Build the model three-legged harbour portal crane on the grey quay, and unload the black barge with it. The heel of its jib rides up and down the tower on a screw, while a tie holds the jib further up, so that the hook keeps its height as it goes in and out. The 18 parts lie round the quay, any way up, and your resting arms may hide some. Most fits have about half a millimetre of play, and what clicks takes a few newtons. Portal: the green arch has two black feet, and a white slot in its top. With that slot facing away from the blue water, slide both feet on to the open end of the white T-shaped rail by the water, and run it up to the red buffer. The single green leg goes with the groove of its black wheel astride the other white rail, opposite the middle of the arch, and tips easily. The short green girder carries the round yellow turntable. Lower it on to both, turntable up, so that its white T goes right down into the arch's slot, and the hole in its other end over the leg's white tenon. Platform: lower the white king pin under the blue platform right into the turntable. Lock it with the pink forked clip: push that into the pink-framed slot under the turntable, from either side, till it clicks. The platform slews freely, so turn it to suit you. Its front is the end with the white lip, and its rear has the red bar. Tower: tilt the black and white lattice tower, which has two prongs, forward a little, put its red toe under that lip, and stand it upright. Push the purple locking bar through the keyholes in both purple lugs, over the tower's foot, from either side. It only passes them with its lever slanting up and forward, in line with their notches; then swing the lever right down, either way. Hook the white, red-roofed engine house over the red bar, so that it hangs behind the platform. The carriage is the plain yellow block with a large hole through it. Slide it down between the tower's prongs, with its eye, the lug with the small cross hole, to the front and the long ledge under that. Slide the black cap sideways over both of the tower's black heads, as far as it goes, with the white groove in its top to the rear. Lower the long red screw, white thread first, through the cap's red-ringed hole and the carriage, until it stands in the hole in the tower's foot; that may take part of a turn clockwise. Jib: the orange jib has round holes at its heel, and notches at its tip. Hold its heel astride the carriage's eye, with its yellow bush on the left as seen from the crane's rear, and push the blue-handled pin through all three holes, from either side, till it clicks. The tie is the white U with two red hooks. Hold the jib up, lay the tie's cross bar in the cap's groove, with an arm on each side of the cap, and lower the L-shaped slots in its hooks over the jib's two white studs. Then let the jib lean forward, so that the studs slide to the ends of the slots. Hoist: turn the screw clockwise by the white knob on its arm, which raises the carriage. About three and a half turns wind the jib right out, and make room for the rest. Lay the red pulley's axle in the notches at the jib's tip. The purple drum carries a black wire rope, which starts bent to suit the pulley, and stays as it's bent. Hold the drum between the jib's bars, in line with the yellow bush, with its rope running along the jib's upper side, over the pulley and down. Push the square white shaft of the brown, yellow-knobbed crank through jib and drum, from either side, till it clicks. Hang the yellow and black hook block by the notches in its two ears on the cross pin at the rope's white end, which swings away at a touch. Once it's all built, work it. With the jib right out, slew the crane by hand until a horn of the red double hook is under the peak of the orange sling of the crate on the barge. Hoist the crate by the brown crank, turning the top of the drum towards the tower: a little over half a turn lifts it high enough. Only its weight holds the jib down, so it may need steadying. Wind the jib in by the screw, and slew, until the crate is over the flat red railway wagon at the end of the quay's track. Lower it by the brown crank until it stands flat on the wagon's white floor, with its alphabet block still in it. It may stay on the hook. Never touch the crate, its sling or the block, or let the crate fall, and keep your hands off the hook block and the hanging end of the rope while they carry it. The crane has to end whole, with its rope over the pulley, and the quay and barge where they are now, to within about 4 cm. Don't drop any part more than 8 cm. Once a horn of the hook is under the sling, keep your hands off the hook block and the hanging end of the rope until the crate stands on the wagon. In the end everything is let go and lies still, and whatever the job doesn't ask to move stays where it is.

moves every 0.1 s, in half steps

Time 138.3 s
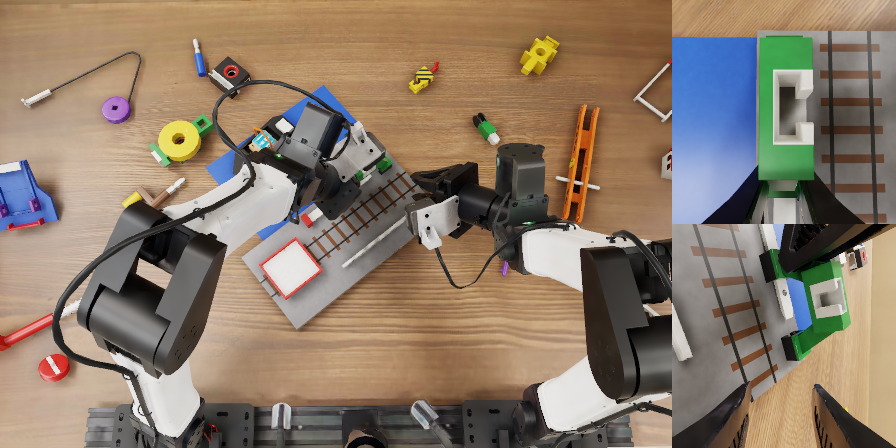C572 R526705337432556548481424562035 L500711339538588530564499423014

L491508489
L493508491
L494508494
L494508494
L494508494
L496508494
L496508494
L496506496
L498506496
L498506496
L498506496
L498506496
L498506496
L498504496
L498504496
L498504496
L498504496
L498504498
L492506493496500502490
L487510489496498504490
L483508485
L479508480
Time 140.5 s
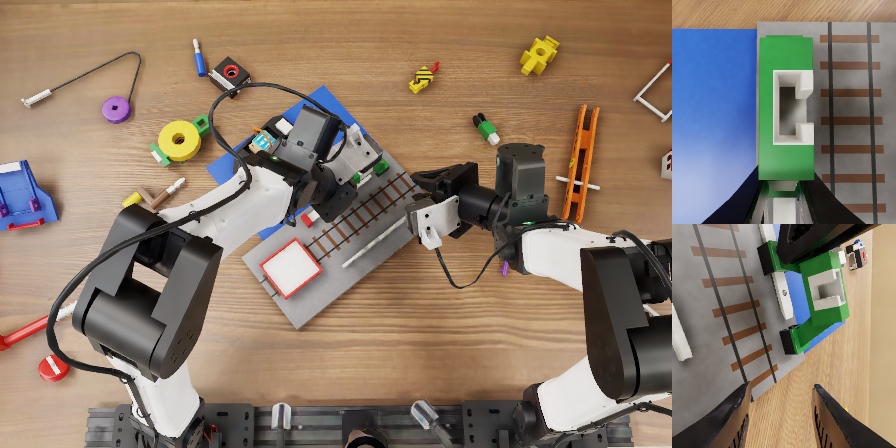C572 R526705337432556548481424562035 L498711338537588530564499423014

L481508483
L485508485
L489508487
L489508487
L489508487
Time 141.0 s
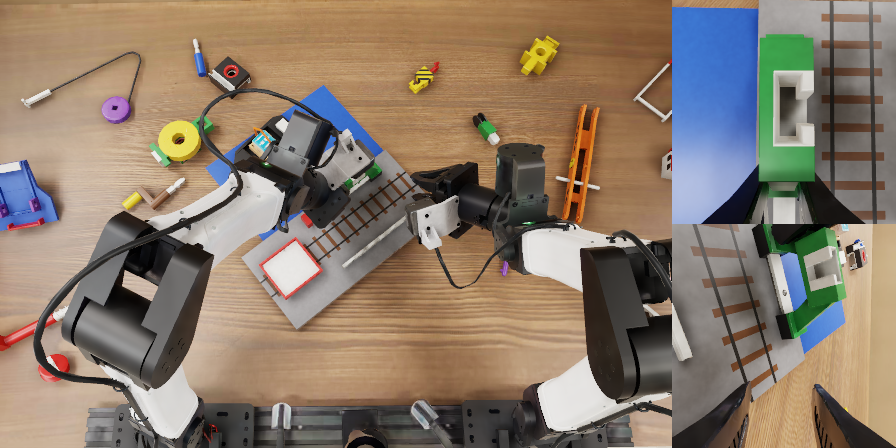C572 R526705337432556548481424562035 L496711336537588529565498424014

L493508489
L494508494
L498508496
L498508496
L498508496
L498508496
L498508496
L498508496
L498508496
L498508496
L498508496
L498508496
L498508496
L491508491
L485508485496500504490
